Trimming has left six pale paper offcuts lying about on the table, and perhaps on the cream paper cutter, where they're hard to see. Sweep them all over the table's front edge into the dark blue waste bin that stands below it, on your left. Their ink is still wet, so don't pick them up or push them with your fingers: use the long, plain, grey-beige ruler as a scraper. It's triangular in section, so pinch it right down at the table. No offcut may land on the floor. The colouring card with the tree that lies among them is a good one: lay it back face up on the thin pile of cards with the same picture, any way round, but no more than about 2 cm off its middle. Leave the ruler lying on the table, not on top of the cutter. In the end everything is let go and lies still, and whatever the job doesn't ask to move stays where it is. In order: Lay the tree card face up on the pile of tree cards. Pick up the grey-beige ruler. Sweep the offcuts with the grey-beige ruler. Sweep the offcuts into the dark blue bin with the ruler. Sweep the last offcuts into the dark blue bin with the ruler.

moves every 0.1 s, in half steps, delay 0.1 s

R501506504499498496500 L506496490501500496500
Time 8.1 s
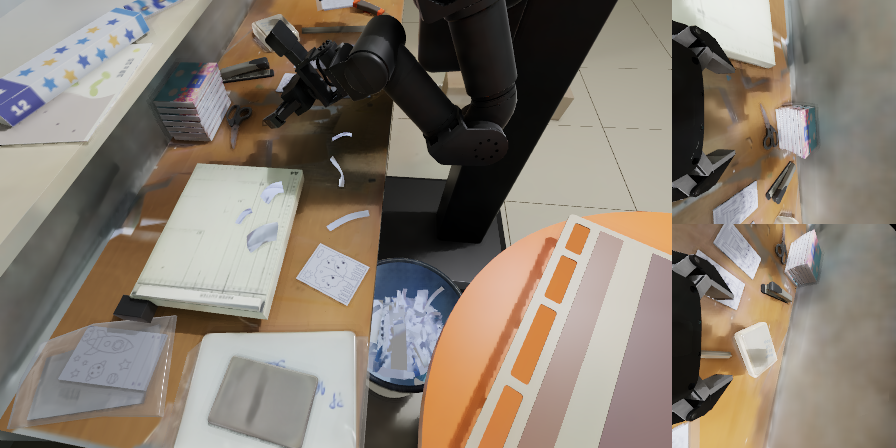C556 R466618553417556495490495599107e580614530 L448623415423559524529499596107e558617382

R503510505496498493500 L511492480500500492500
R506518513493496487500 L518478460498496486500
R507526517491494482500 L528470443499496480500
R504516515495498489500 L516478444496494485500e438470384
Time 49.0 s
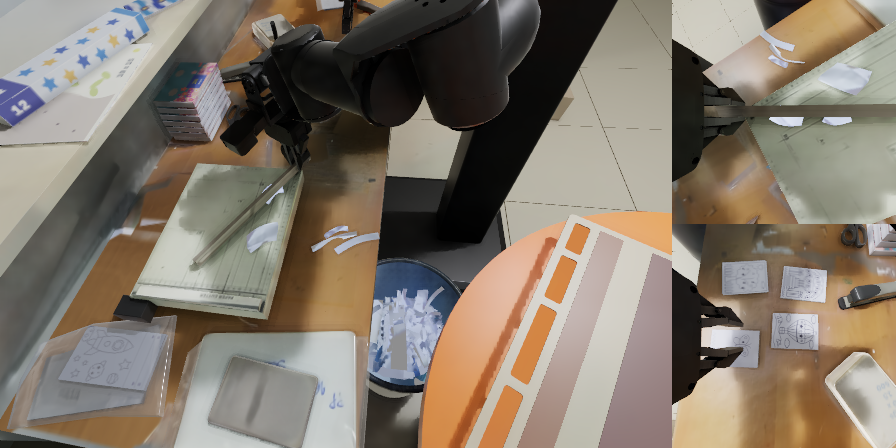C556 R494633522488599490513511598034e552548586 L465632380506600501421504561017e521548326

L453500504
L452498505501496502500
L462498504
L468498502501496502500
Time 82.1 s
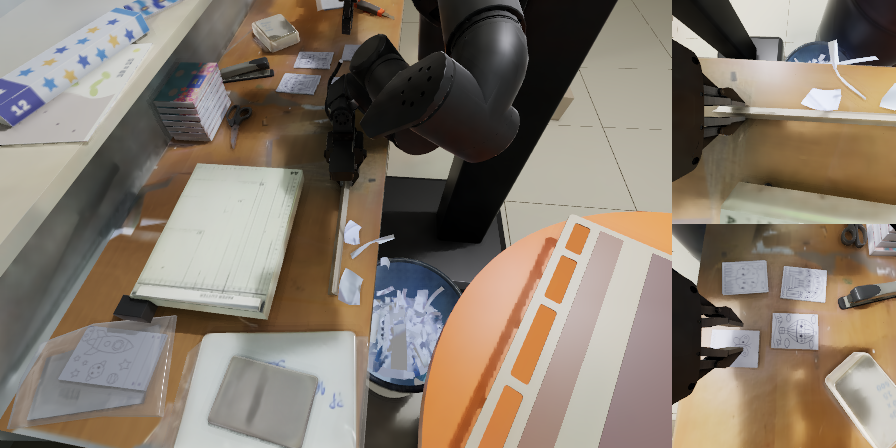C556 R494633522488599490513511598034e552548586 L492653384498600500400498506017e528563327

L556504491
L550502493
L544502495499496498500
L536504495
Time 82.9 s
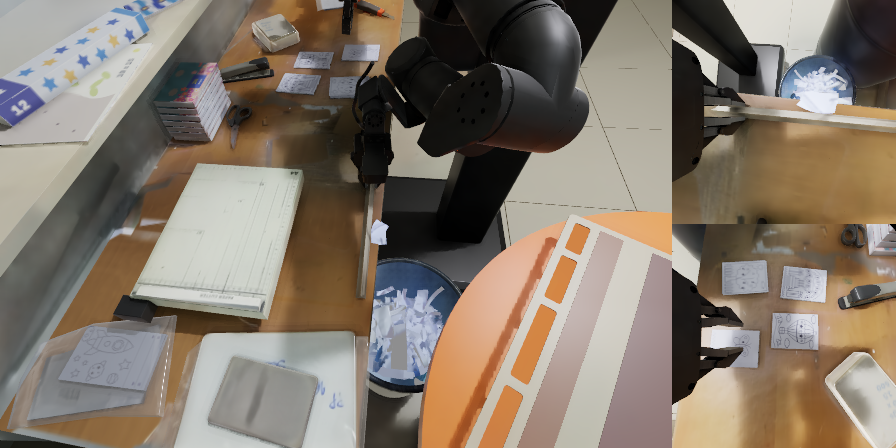C556 R494633522488599490513511598034e552548586 L506653381499600500400499503017e543562326

L519502495
L512502497
L512502497
L514502496e530502504
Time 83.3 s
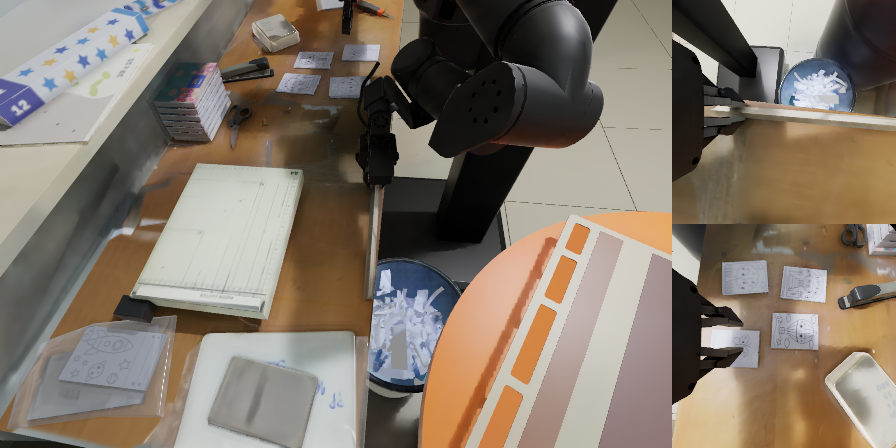C556 R494633522488599490513511598034e552548586 L508653381499600500400499503017e547562326

L514502496e533504506
L512504497
L506502498
L503502497
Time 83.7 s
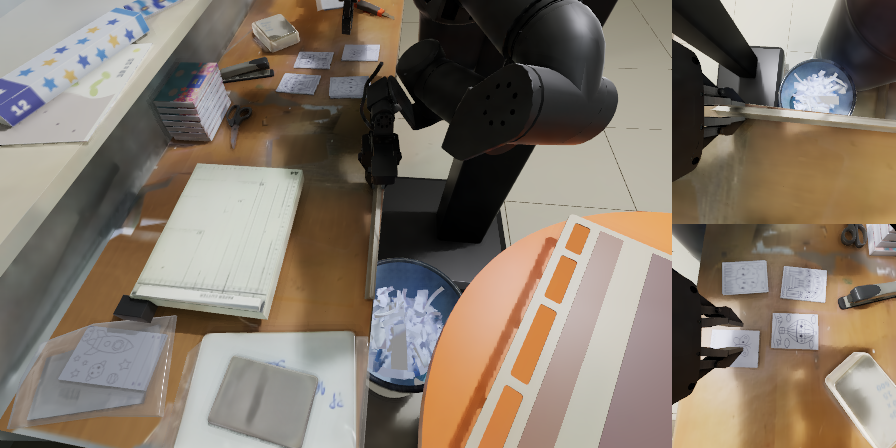C556 R494633522488599490513511598034e552548586 L510653381499600500400499503017e550562327

L503502497
L503502497
hold
hold
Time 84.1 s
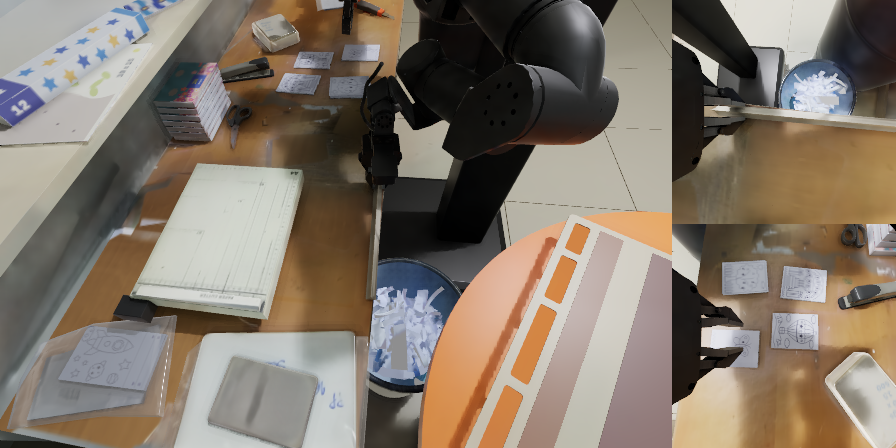C556 R494633522488599490513511598034e552548586 L510653381499600500400499503017e550562327

hold
L500502500499504498500
L500500500499510498500
L494500500500520500500e506486498
L490500501500528500500e508484498
L477500500501522502500
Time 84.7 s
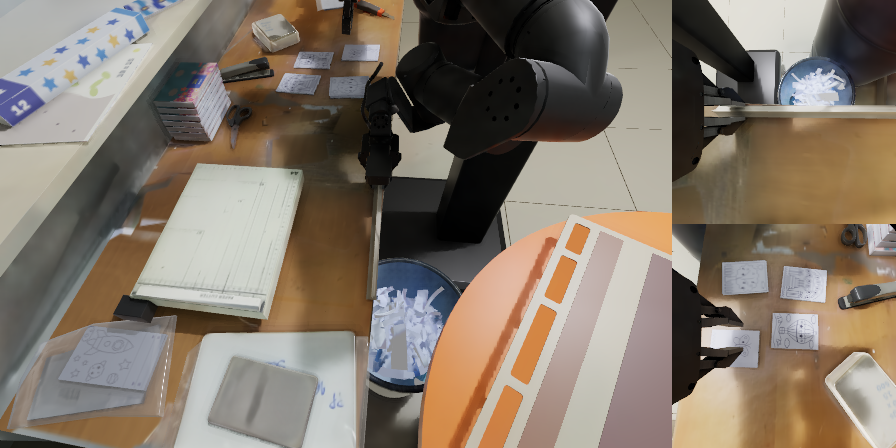C556 R494633522488599490513511598034e552548586 L510653381501600500401501514017e550560327

L469500502501514502500
L476498502499508502500
L476498502499506502500
L478498504
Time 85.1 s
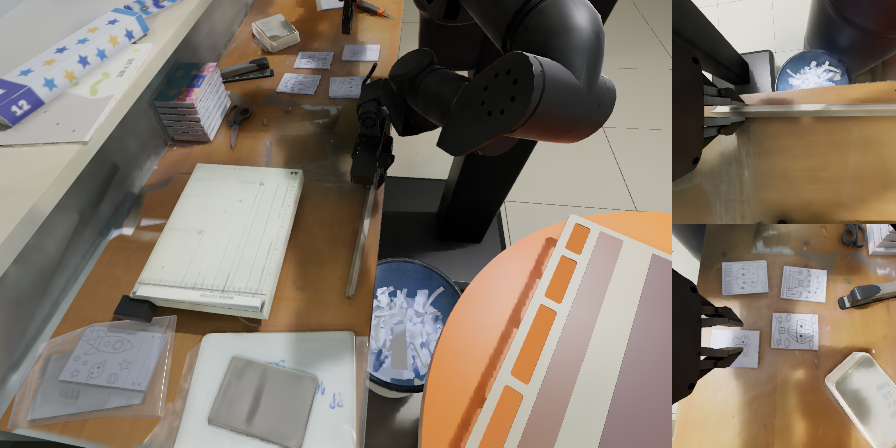C556 R494633522488599490513511598034e552548586 L506653381501600500403501523017e548560326

L476498504501504502500e496512501
L478498504e501512502
L481498505501504502500
L483498505
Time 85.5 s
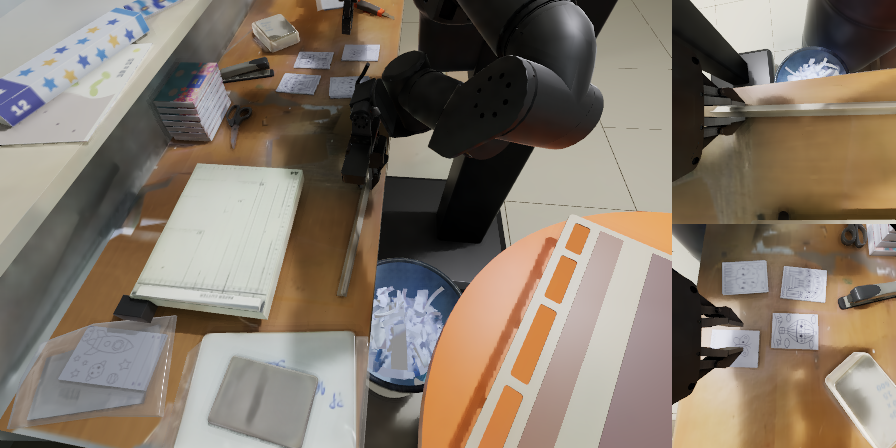C556 R494633522488599490513511598034e552548586 L503653382501600500403501525017e546561326

L483498505
L486498504
L490498503
L494498502e507504502
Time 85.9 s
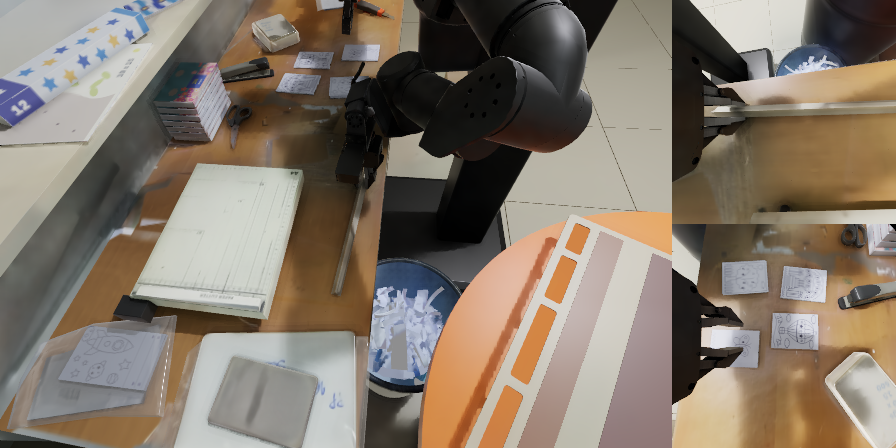C556 R494633522488599490513511598034e552548586 L501653382501600500403501526017e544562326

L496498501e509504502
L496498501
L496498501
hold
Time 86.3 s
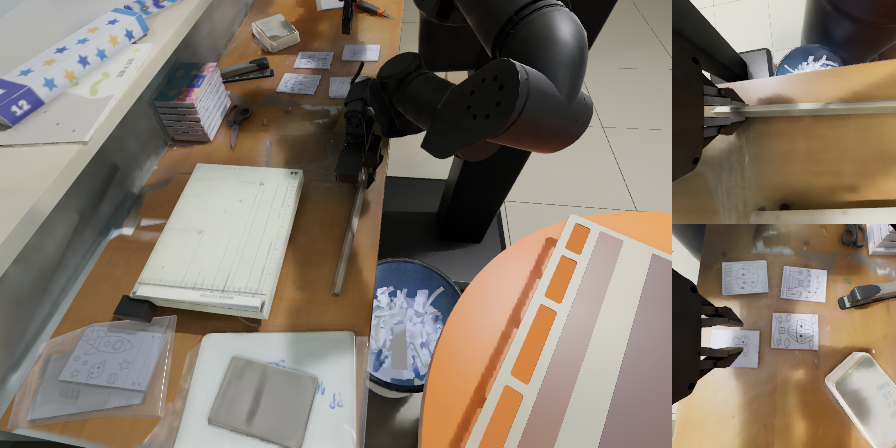C556 R494633522488599490513511598034e552548586 L500653382501600500403501526017e545563326

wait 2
L500500500501502502507
L500500500501502502507
L500500500500500500505
hold
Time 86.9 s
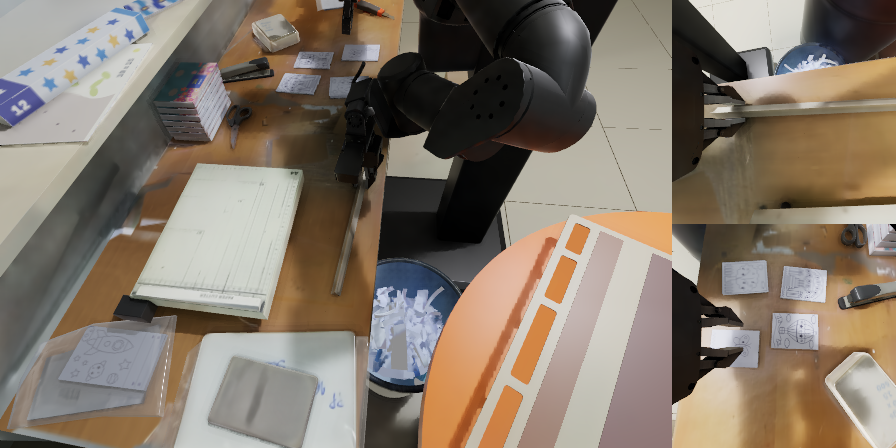C556 R494633522488599490513511598034e552548586 L500653382500600500404500527022e546562326

hold
hold
hold
L500500500500500500514
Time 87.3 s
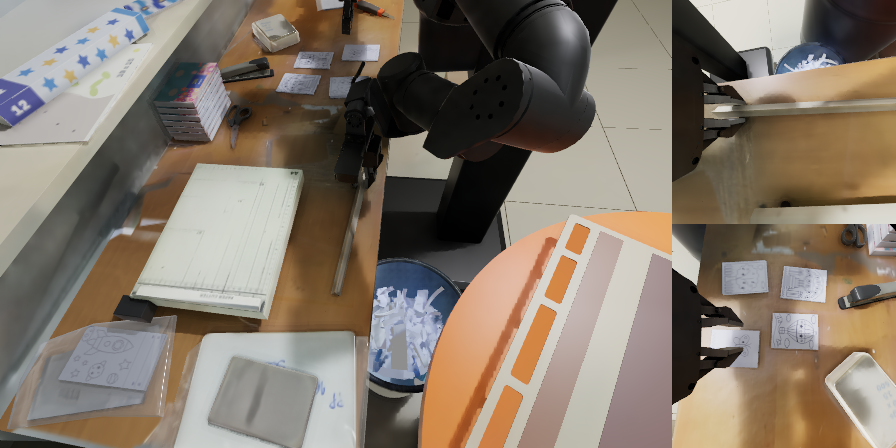C556 R494633522488599490513511598034e552548586 L500653382500600500404500527023e546562326

L500498500500500500514
L500482500500500500512
L499468498500500500505
L487450489
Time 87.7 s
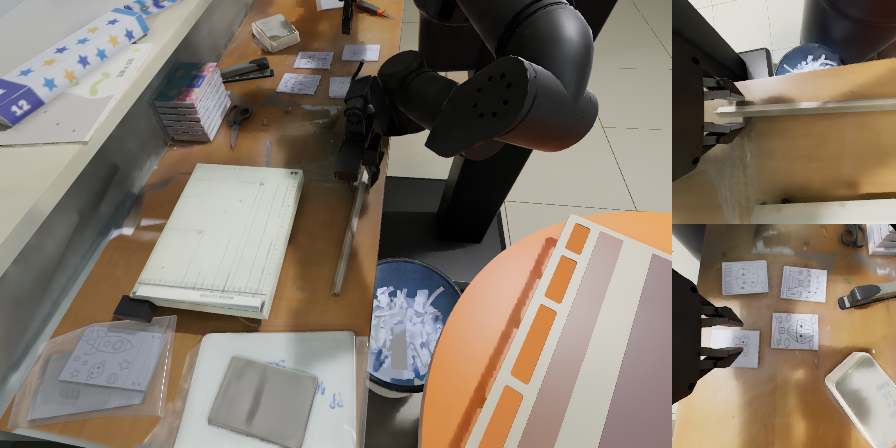C556 R494633522488599490513511598034e552548586 L500651382500600500404500527038e547562327

L476436479
L463434470
L458436466
L463452470
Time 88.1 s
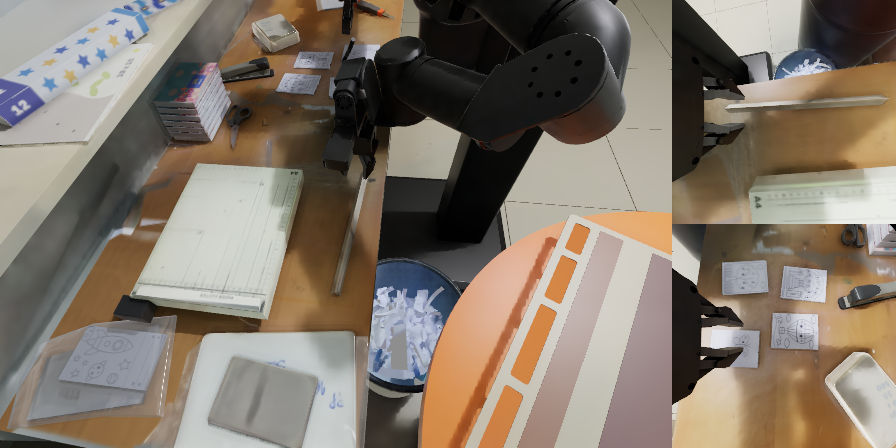C556 R494633522488599490513511598034e552548586 L496639378502600501404501528039e556560328

L469466477
L484484488e497490497
L492494494e493488496
hold
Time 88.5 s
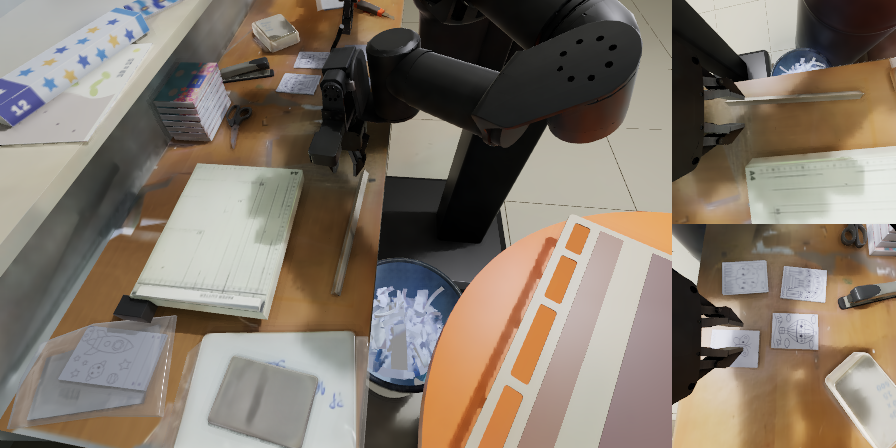C556 R494633522488599490513511598034e552548586 L491633375500600500404500527039e558560328

hold
hold
hold
hold
